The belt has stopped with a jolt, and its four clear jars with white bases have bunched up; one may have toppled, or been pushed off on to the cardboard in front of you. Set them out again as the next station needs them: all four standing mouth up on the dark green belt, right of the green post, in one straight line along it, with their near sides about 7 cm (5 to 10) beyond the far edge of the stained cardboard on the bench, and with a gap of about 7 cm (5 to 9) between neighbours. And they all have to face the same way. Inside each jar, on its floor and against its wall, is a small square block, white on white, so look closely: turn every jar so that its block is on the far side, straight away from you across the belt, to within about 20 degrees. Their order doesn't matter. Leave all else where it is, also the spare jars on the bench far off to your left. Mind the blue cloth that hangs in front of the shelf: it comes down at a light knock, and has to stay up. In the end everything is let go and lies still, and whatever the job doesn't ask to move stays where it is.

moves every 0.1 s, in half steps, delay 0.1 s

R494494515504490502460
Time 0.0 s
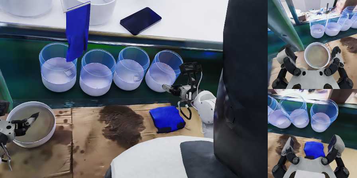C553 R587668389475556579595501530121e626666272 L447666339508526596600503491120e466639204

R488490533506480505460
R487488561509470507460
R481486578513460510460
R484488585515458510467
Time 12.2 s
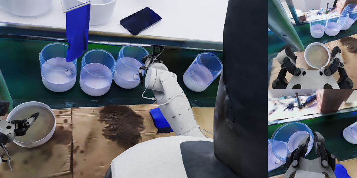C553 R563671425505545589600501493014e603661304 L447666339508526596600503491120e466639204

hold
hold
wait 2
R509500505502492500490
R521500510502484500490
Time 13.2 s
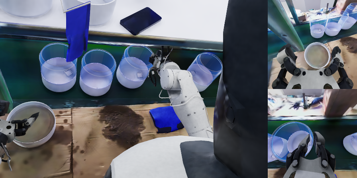C553 R569670429486544589599501516013e615660305 L447666339508526596600503491120e466639204

R557502527500464500490
R559502529500466500490
R553500526500470500490
R548500524498472500490
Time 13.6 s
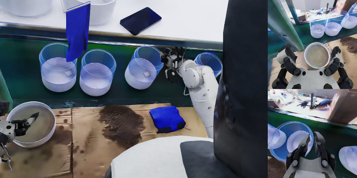C553 R579670433462544582591500542013e627656308 L447666339508526596600503491120e466639204

R534506516498480500490
R527512513500490500490
R509520505
R504524502496498500490
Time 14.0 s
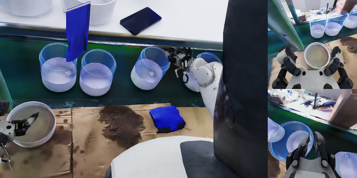C553 R584671436453544576585500553013e632652312 L447666339508526596600503491120e466639204

R500520500
R500514500
R498508498500500500524
R498506498500500500524
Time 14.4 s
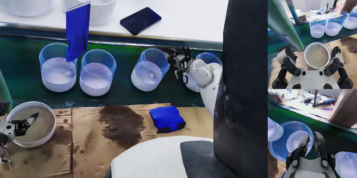C553 R585674436453545576585500553014e632652312 L447666339508526596600503491120e466639204

R498506498500500500519
R500510498
R500512496
R500510496
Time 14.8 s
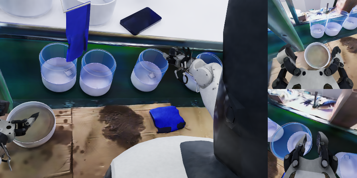C553 R585673437452544576585499553035e632652312 L447666339508526596600503491120e466639204

R500508498
R498484500501500506510
R498462500507500509510
R500452500511500509506
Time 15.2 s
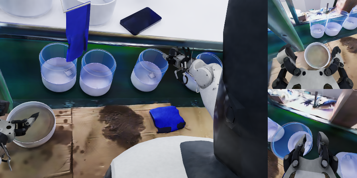C553 R584672436452543576585501553041e632652312 L447666339508526596600503491120e466639204

R502454500511500507500
R492474499506508505500
R480490498502518500500
R455500491500528500500
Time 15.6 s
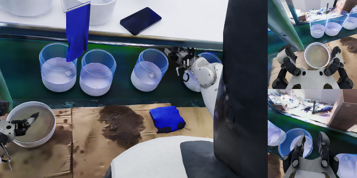C553 R584665437454536581587502549044e630653310 L447666339508526596600503491120e466639204

R439500489502536500500
R427498488502538502500
R427498488500538502500
R429498488500538502500
